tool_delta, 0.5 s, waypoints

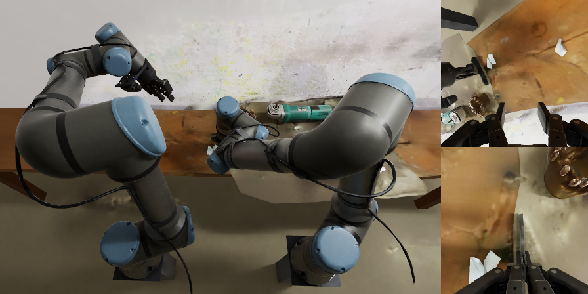R 12 932 591, 1 98 18, 100 0 -3, 5. L -225 749 691, 42 90 -7, -82 41 40, 51. Camera 953, -1 85 53, 100 1 0

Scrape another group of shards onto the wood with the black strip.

R483506482500500500495 L501500500500500500499
